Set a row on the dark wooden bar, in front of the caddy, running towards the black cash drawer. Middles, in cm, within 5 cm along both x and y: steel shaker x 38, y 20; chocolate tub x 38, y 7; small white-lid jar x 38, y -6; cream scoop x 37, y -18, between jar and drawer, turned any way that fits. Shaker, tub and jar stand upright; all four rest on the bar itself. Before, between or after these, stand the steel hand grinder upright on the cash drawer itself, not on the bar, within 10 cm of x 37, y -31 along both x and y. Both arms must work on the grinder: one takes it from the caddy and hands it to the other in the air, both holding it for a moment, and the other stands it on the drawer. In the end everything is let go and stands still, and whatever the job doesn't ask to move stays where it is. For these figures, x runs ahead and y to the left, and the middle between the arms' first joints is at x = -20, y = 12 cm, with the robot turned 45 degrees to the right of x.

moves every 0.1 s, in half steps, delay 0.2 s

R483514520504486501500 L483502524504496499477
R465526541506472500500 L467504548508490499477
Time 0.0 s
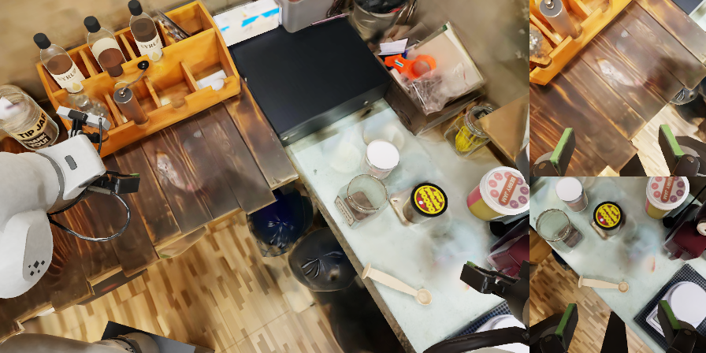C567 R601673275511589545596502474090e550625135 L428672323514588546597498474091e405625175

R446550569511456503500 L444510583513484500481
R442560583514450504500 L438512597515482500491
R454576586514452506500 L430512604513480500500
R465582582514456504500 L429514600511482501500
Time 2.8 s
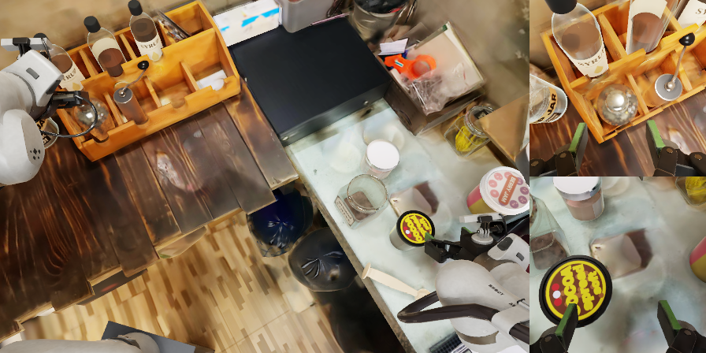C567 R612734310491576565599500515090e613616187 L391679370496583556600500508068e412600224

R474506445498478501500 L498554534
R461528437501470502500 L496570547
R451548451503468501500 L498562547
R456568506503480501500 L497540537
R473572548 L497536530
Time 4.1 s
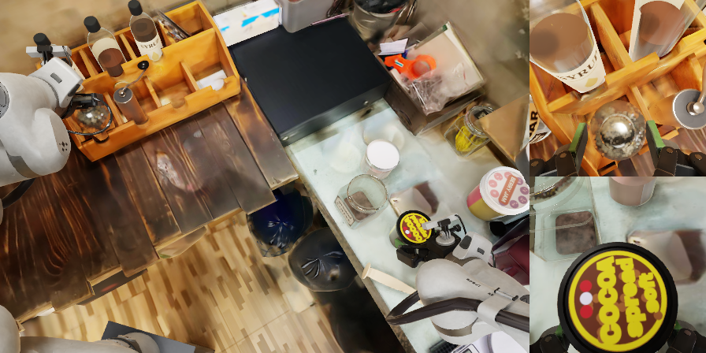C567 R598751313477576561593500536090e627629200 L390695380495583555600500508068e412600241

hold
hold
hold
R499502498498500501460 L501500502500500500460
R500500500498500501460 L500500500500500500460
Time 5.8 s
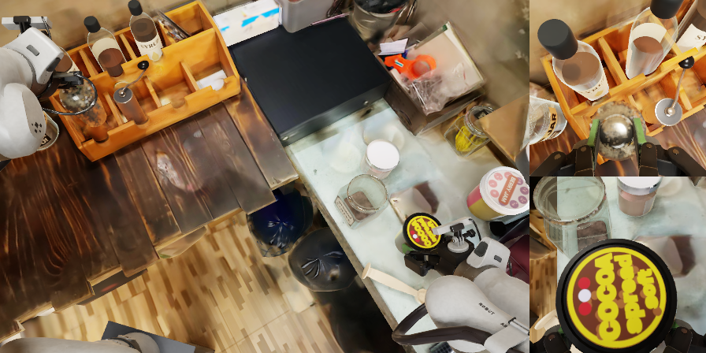C567 R596735305476576560593500536086e613616184 L390674381496583556600500507039e411600232

R501498504
hold
R499498503 L498496501
R501496504
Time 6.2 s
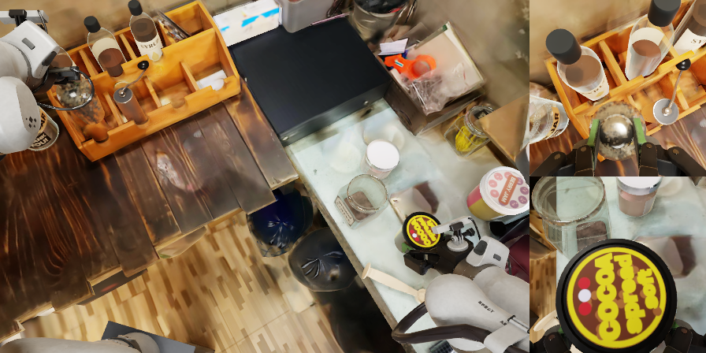C567 R596735306476576560593500536086e614617184 L390673381496583556600500508039e411600231

R501496504
R501496504
R501496504
R501496504
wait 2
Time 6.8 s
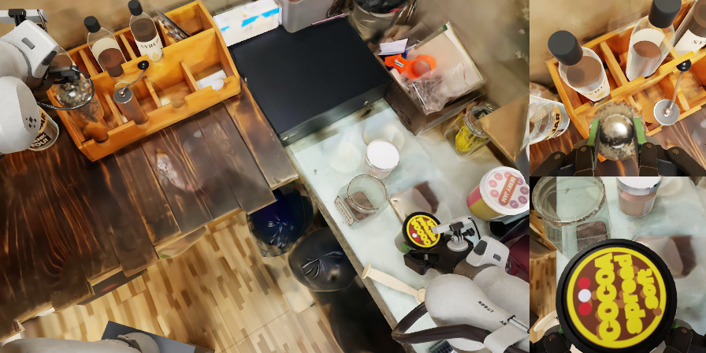C567 R596735306476576560593500536086e613616183 L390673381496583556600500508039e411600230

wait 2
R479474494500488500490 L505484475500508500490
R460448485500476500490 L508468453500518500490
R435420474498464501490 L516466411499530498490
R423410470500460500490 L522478390499538496490
R405408478501462502490 L527518387499536496490
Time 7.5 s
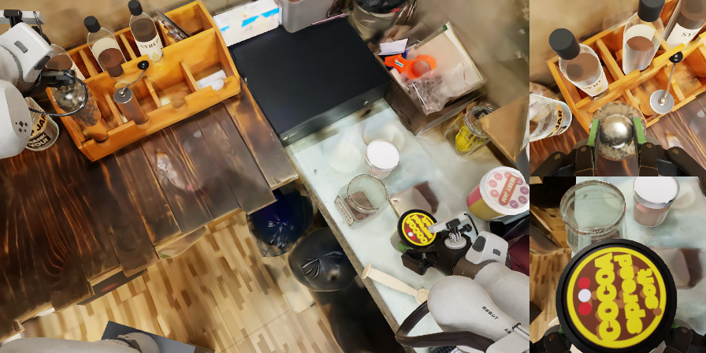C567 R588726304468576556586499550086e609615176 L391667372501583556600501496039e409602220

R403416485499468503490 L525542393501534497490
R392428496498474501490 L524568402502532499490
R388432504497480499490 L525572406501530497490
R383446514497488499490 L522570411501528497490
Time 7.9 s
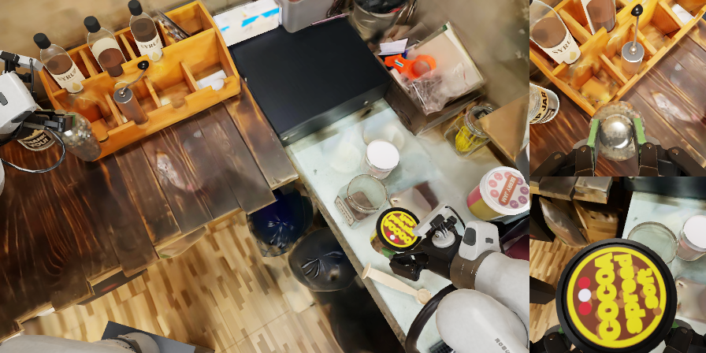C567 R568707301454575547571500570086e604616164 L396674349516583553596500471039e404609198

R380454519 L521570414500526500490
R379466530498504501490 L513566441502518499490
R377476535500508500490 L506566467502510499490
R375486542500514500490 L503558495
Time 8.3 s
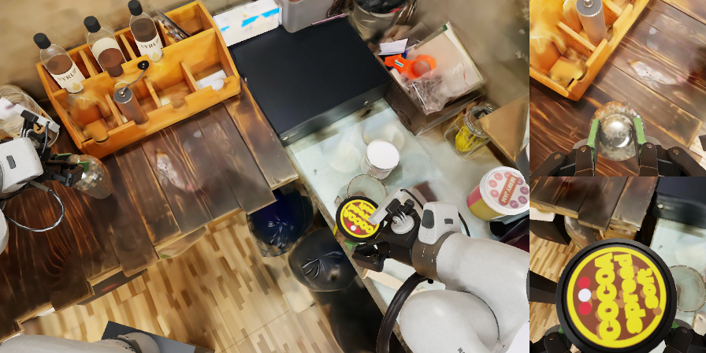C567 R546698303452576544567500574086e602614168 L400687333524583550590500456039e400617186

R376490546500518500490 L503552503
R378494547499520498490 L502532506
R379494549500520500490 L501520504
R379496549500516500490 L501504504
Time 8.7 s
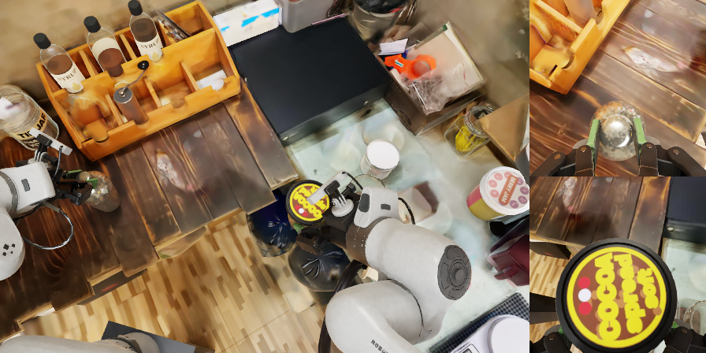C567 R517694312457576550576500565086e588604185 L400699331526583549588500453039e399618185

R379498549500514500490
R379506549497512499490
R382510550499510498490
R383516549
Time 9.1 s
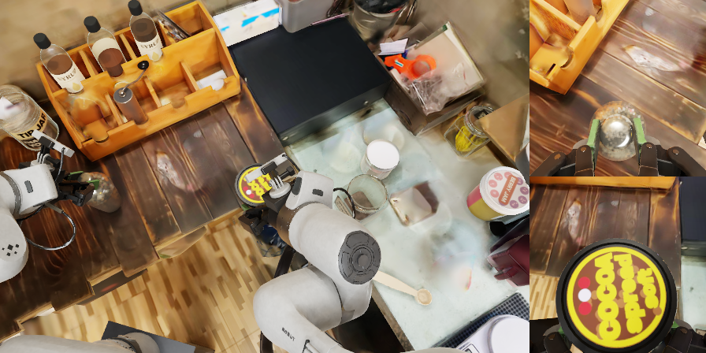C567 R494694320462576553581500558086e569600198 L400700331526583550588500453039e398617186

R383520549
R384528551500498500490
R383532554500496500490
R384536551500492500490
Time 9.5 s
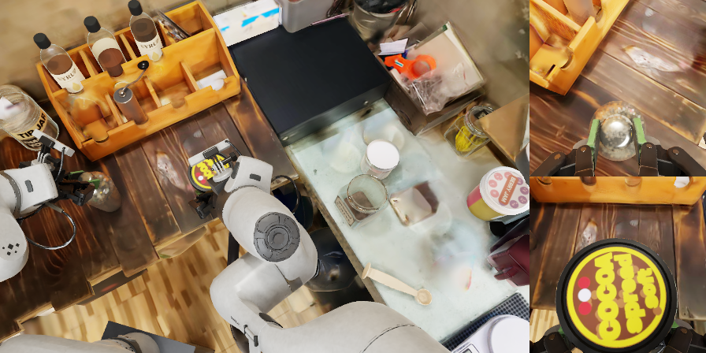C567 R469697329463576554583500556086e551603212 L400700331526583550588500453039e398617186

R383538549499490498490
R386540551499490498490
R385540553500490500490
R408550540500492500490
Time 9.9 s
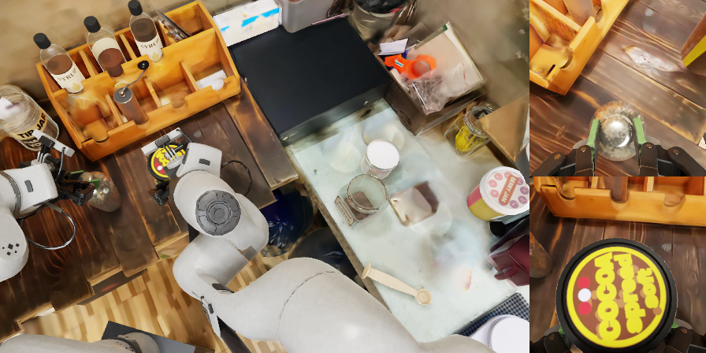C567 R442706340460576551579500562086e536614228 L400700331526583550588500453039e398617186

R438558530499494498490
R478562515
R492558507
R503540501
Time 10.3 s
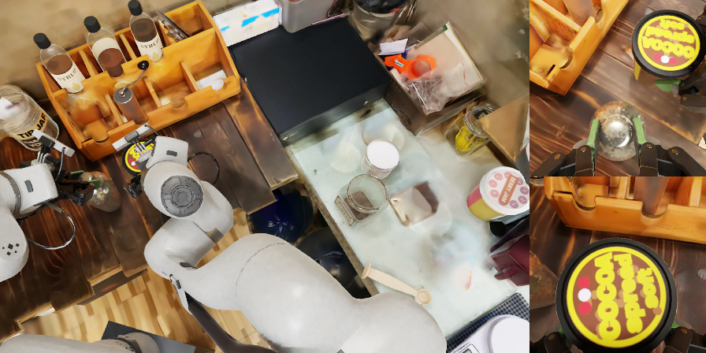C567 R428715345458576549576501565086e527624238 L400700331526583550588500453039e398617186

R503524501
R503506501
R503504503
R503504501
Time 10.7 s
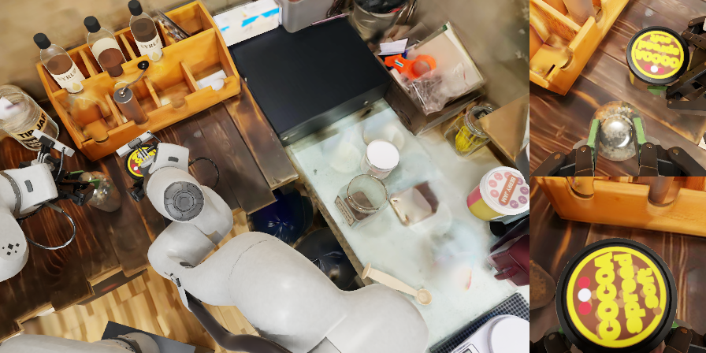C567 R428722346457576549576501565086e524628240 L400700331526583550588500453039e398617186

R503504501
R503504501
R503504501
R503504501
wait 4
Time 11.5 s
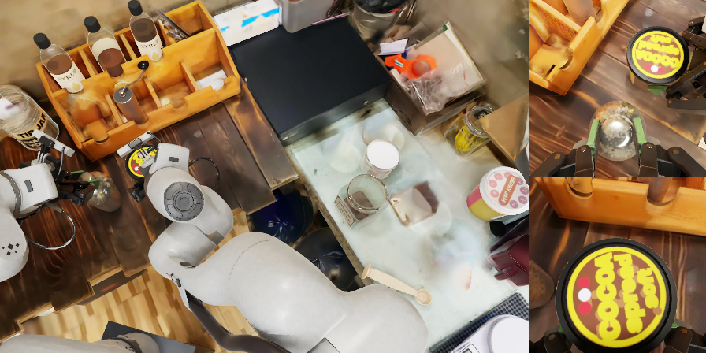C567 R428723346458576549576500565086e524628240 L400700331526583550588500453039e398617186

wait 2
R500498500500500500514 L499500498500500500533
R501498497 L499498498500500500533
R518480478 L493476483500500500533
R535464459 L487456471498500501525
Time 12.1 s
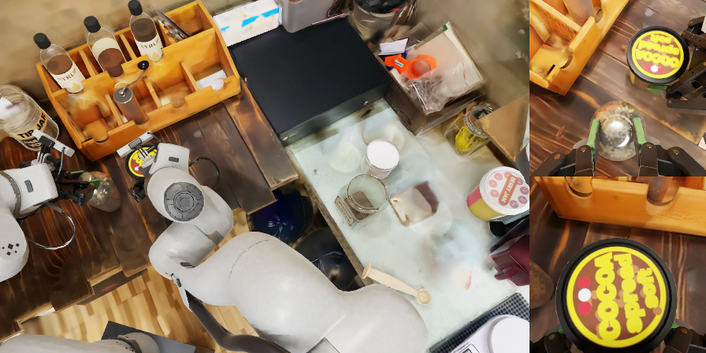C567 R428723346458576549576500565086e525626239 L400700331526583550588500453048e399618184

R578452454492514501500 L469434482501498497516
R602454465485528500500 L456430506505498496507
R616472514475544502500 L457456562510500493500
R611490545468556504500 L462482598512502492500
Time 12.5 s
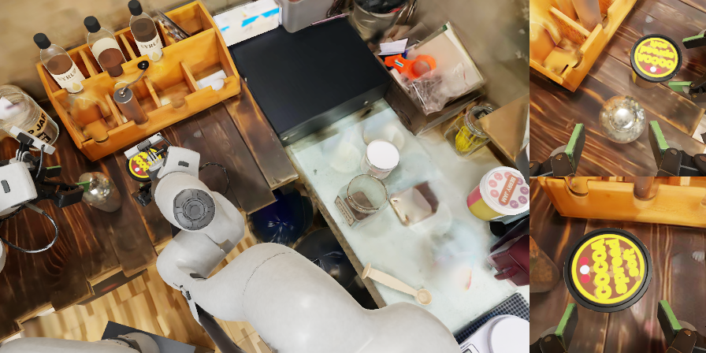C567 R438714340460577550580503560090e530619234 L396689329526581552589501454073e400621181

R611502572465560503500 L478502622512504492500
R608498569467560502500 L495502623512508492500
R606494563465560503500 L520506609510514493500
R606494563466560505500 L539518603508520493500
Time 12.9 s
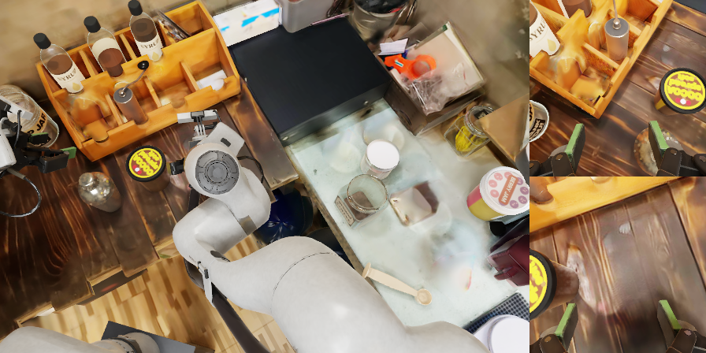C567 R463711350477586545597515520090e535615231 L390684349531575558588500453073e389614197

R608502562467560502500 L559522593505522496500
R609504558469560501500 L558522584505520496500
R611510551472562498500 L541520556503514497500
R614512548473562496500 L527516538501510497500
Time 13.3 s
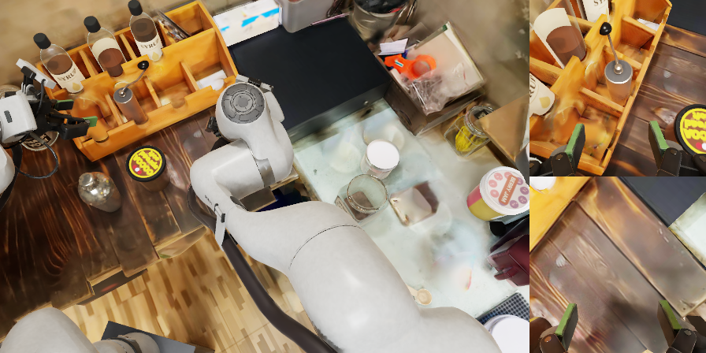C567 R490709365494596529592516465090e536619239 L401687372543570557580500439073e378611221

R617524538479564492500 L506508513
R616526535482564491500 L503502501
R619536523488564487500 L498504494
R619538517491564484500 L500504494
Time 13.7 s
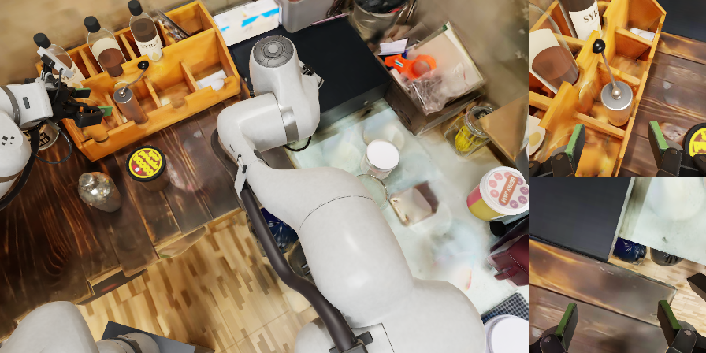C567 R512712373508598516569506428090e537627248 L404689377546569556577500436073e376611230

R616548509496562480500 L501504496
R616552503497562478500 L501504496
R615558493498558473500 L501504496
R614560489499556471500 L501504496
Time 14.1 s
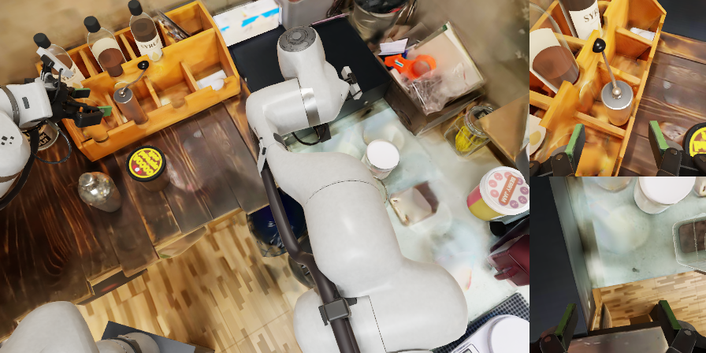C567 R541722377527596503521497402090e537638257 L404689377546569556577500436073e376611230

R606562485500554468500 L501504496
R604560484500552468500 L501504496
R576544489499538477500
R550532493500524487500
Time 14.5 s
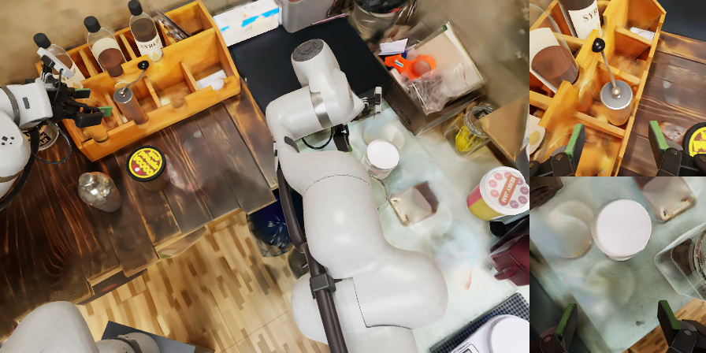C567 R565734374547588489479498402090e537649263 L404689376546569556577500436073e376611230

R518510492499512496500
R504504492
R496504495
R501508496
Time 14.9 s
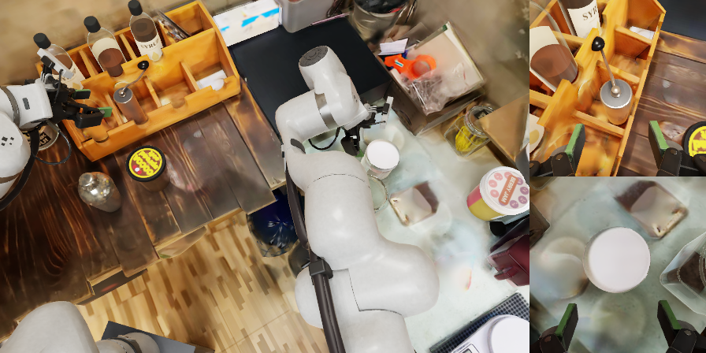C567 R571737373551585484469501405090e539656267 L404689376546569555577500436073e376611229

R502508493
R501508496
R498506494
R498506494
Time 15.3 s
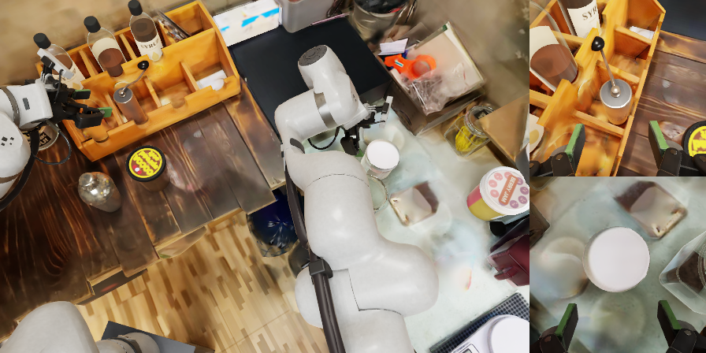C567 R571737373551584484469501405090e539656267 L404689376546569555577500436073e376611229

R498506494
R500506494
R500506494
R501506496
R499506496
R499506496
R499506498
R499504498
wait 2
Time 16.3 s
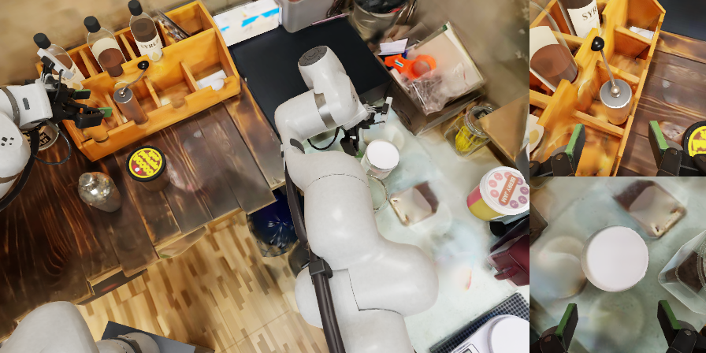C567 R571737373551585483469500405090e539656267 L404689376546569555577500436073e376611229

R501504497
R501504497
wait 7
R510528499499506498500 L511516513
R521556500499512496500 L522534529
R534582502498518492500 L531550545500502500500
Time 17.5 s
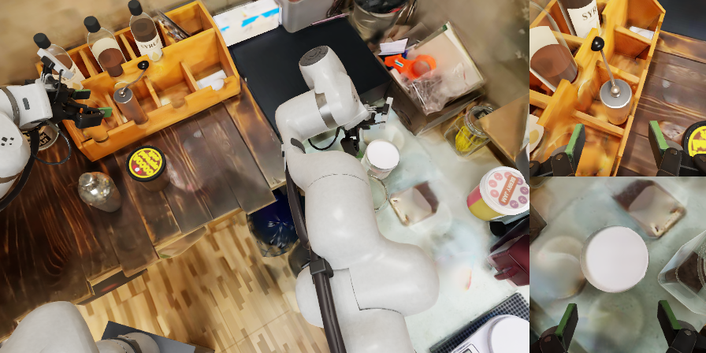C567 R572739372550585482467499405090e540660268 L404690376547569555577500436073e375611232

R537584503498520492500 L533550550
R533556498497514490500 L526542542
R530532495495508491500 L520538536
R525510488494506489500 L515532529
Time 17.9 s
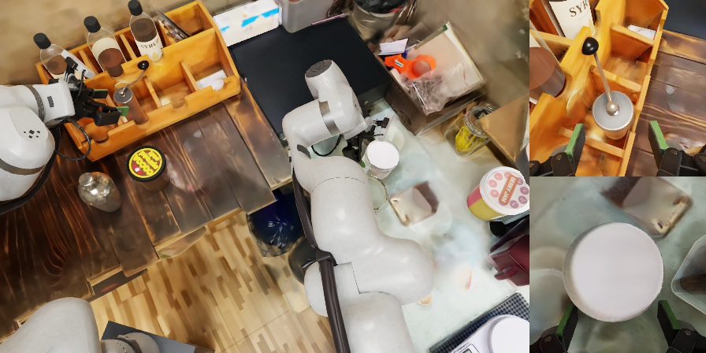C567 R579754372552582475457499410090e545671272 L411699383548569554576499435073e374612241

R527506487496504489500 L515524527
R519506494498502492500 L507510517
R506500498e498502501 L501502508
R499496503e500502500 L495498504
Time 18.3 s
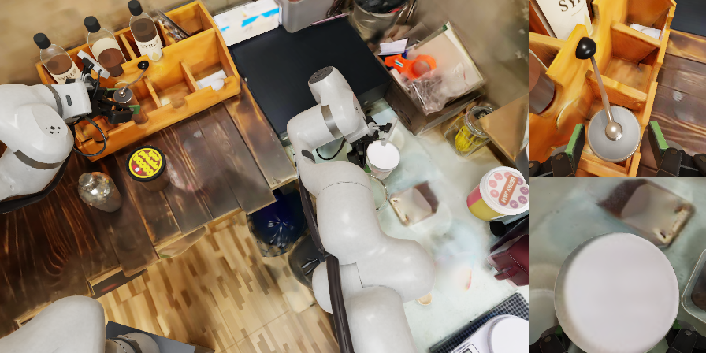C567 R585758369556577470453499412090e549680273 L415705389547569554576499435073e374614250

hold
Re496492499
Re493492498
Re493490498
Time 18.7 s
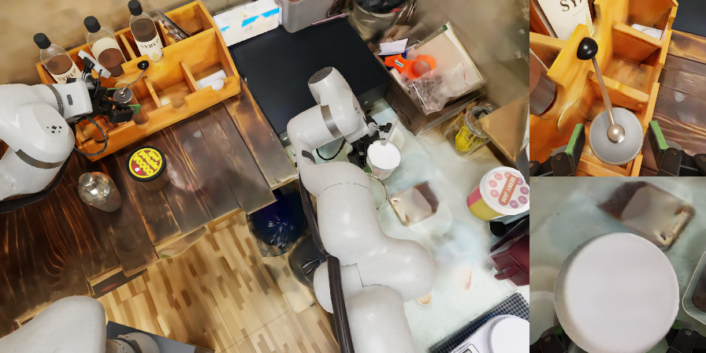C567 R584758369556577469453499412090e549681274 L414705389547569554576500435073e374614250

Re493490498
Re491490499
Re491490499
Re491490499
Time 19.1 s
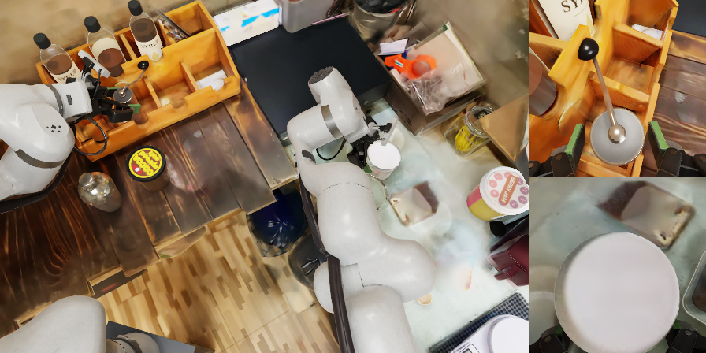C567 R584758369556577469453499412090e549681274 L414705389547569555576500435073e374614250

Re491490499
R500498500501498497460e491490499 L500500500500500500460
R500496500502498499460e491490499 L500500500500500500460
R502496499500500500460 L500498500500500500460
R502496499500500500460e503502501 L500498500500500500460
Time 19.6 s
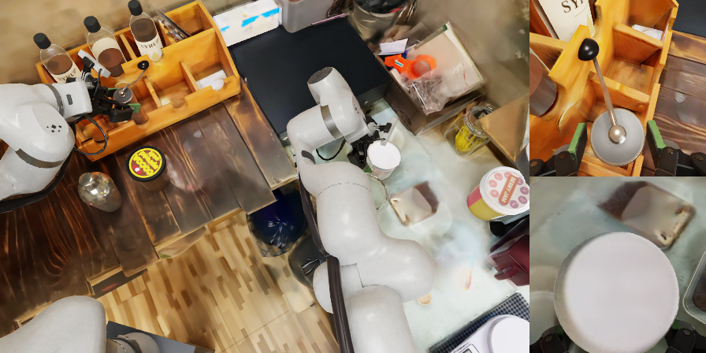C567 R584758369557577470454500411089e549680274 L414705389547569555576500435064e374614250

R503496501499500498460 L500496500500500500460
R501494502 L499496498500500500460
R497464499 L499472498500500500460
R496436501 L500448500500500500460
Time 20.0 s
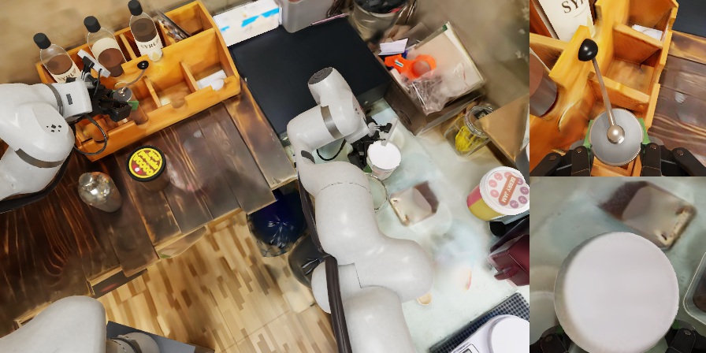C567 R584758369557577470454499411089e548678273 L414705389547569555576499435046e375613249

R489410497 L500412500
R482410495 L499396498
R490452495 L499404496
R501486497 L496424495
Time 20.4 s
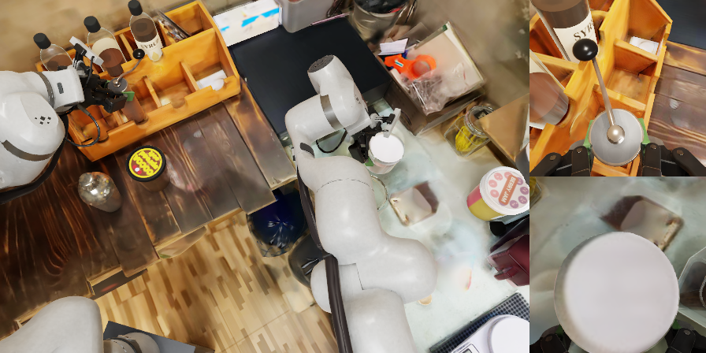C567 R582743370556577470453500412089e547674273 L415689390548569555576500435046e378611245

R508504499 L499464496
R505498503 L499488498
R501490502 L499504498
R502492499
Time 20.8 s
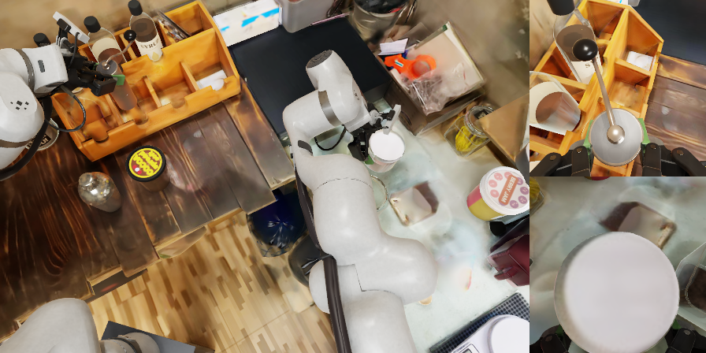C567 R582742369557577470453500411089e546672272 L414680389548569554576499435046e381608240

R504492499
R502492499
R502492499
R502494499
R502494499
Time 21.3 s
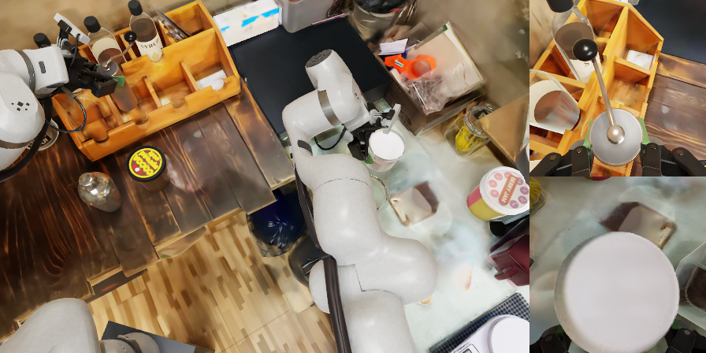C567 R582742369557577470453500412089e546672272 L414680389548569554576499435045e381608240

R502494499
R502494499
R502494499
R502494499
R500496500
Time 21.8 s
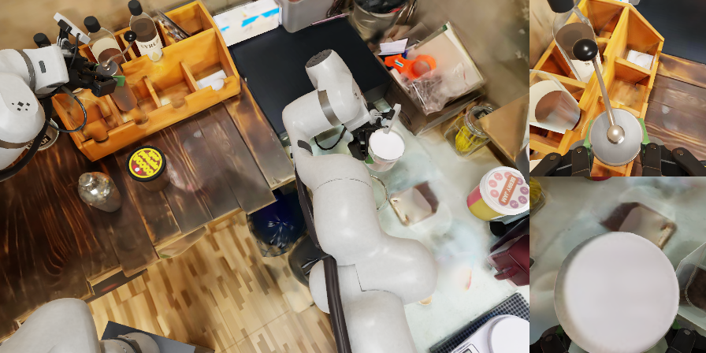C567 R582742369557577470453500411089e546672272 L414680389547569555576499435045e381608240

hold
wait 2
R476482510500484500490
R452464521500468500490
R414444527502452499490
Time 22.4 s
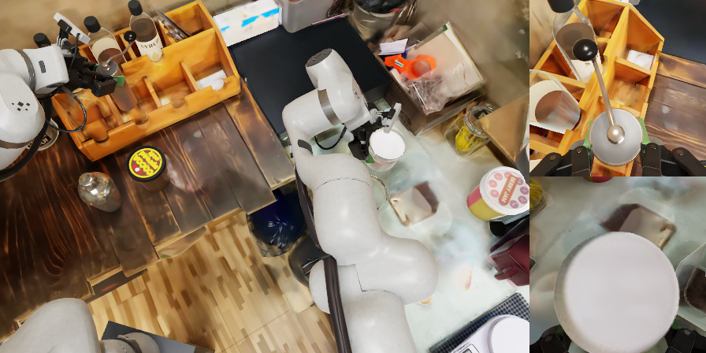C567 R581741371558576472457499410089e543668271 L414680389547569555576499435045e381608240

R403438526500442500490
R401446525500438500490
R403452518500440500490
R398460516502440499490
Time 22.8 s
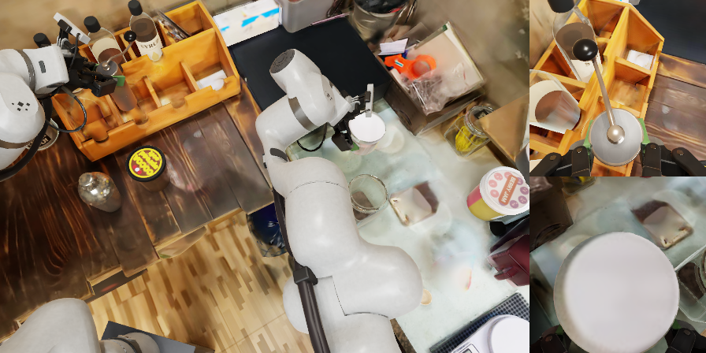C567 R560728377564577497497499400089e531654262 L414680389547569555576499435045e381608240

R394464510503438501490
R389472501501438502490
R388474498501438502490
R382482493502440499490
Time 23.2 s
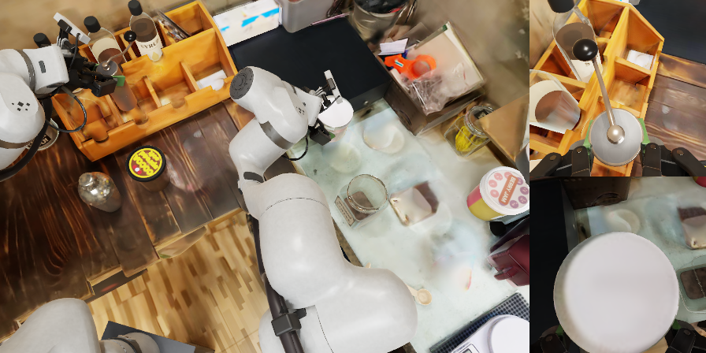C567 R540721381560577523537499407089e524641252 L414680389547569555576499435045e381608240

R377488489503440501490
R376492485501440502490
R378490486501438502490
R383490481501438502490
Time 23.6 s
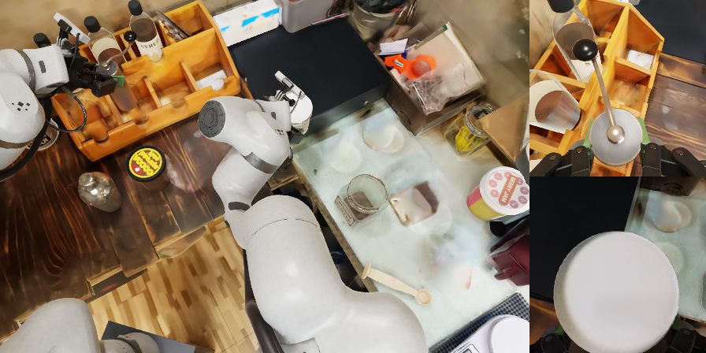C567 R513717379544577547574499433089e522631242 L414680389547569555576499435045e381608240

R380496471501438502490
R384500457501440502490
R386500450501440502490
R391504440499438503490
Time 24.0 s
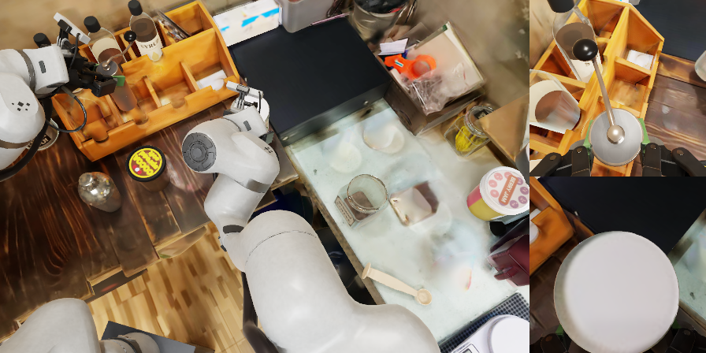C567 R484715374514576563598499479089e524625237 L414680389547569555576499435045e381608240

R393504435499438503490
R419522448499452504490
R439540460499466504490
R472554486501484502490
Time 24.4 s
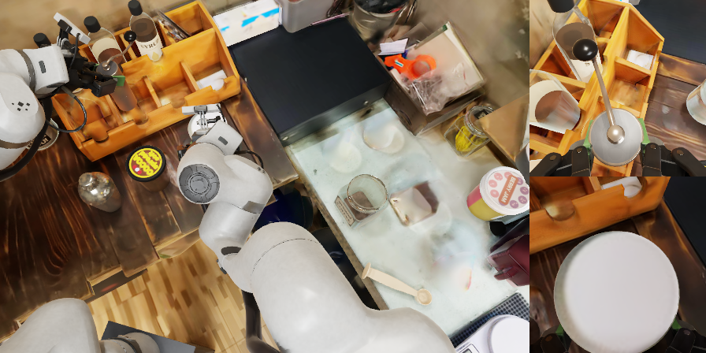C567 R462717361487577563598499522089e526622236 L414680389547569555576499435045e381608240

R489556497
R499536504
R497516503
hold
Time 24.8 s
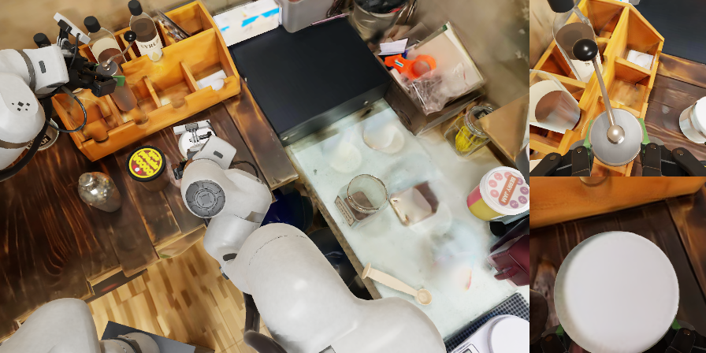C567 R459727359482577561596499529089e525625238 L414680389547569555576499435045e381608240

hold
hold
hold
hold
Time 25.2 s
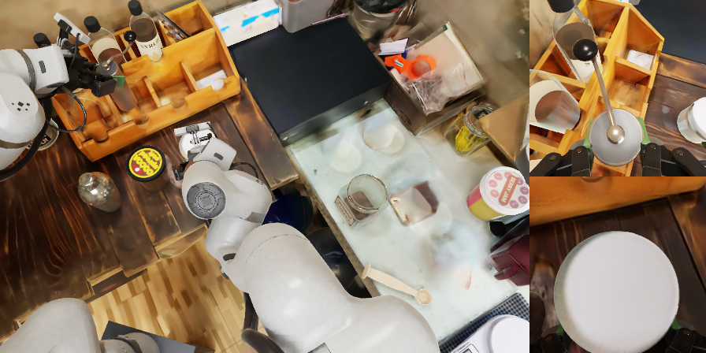C567 R458728359482577562596499528089e524626238 L414680389547569555576499435045e381608240

hold
hold
R499500498500500500514
R501498496
R507482475 L500498500
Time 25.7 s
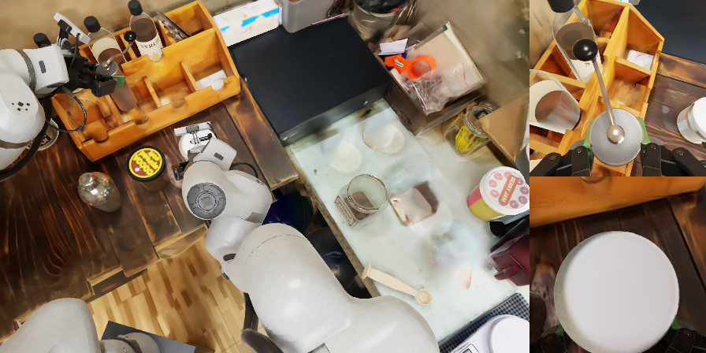C567 R458728359482577562596500528089e524626238 L414680389547569555576499435045e381608240

R515468453
R513442435496494499500 L525482500500512500490
R505424437491488499500 L550468499500524500490
R481412485486480496500 L586448492499540498490
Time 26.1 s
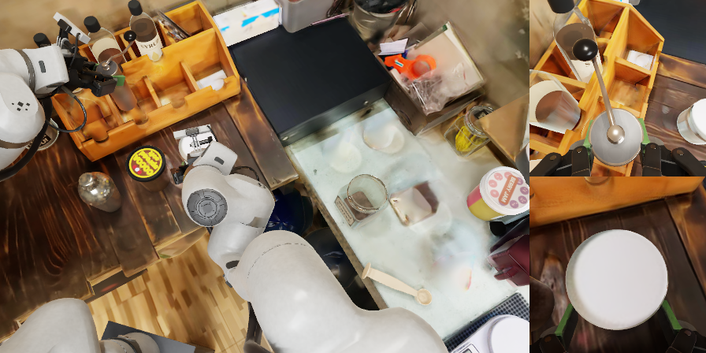C567 R459723353481576562596500529090e527621234 L415679389548569554575500434045e381608240

R480452509489486497500 L552468492500526500490
R456458535487480498500 L561468487499530498490
R452442540492466501500 L576476474500540500490
R450398556491458505500 L607468462497548497490
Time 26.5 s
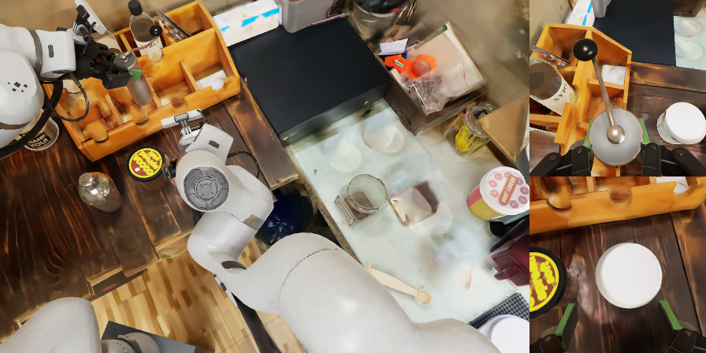C567 R455707351475580554591500542090e538615233 L428672387558570542558501418045e379610244

R486410555504456511500 L569482474500532500490
R496438545515454520500 L543496476499522498490
R515450541521456527500 L515500489499510498490
R522446535521458527500 L505498496
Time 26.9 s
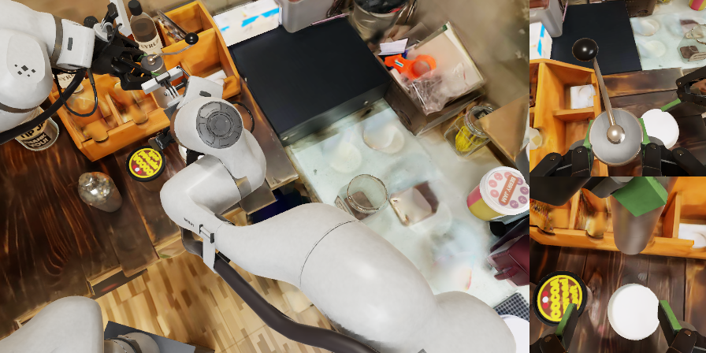C567 R450689362458578546576503565090e544617239 L445668381567570526536500407045e378611247

R518446532521460527500
R517450533520462525500
R508464525514472519500
R502472514509480514500
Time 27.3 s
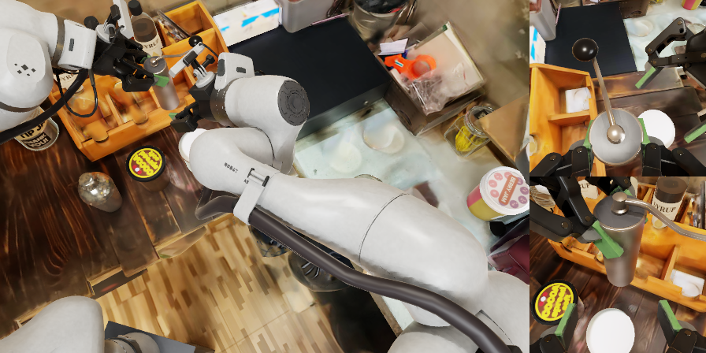C567 R456677371431559541552501586090e560621248 L446667380568569524534500406045e377611248

R494484500504490507500
R495492497501496504500
hold
R499498496
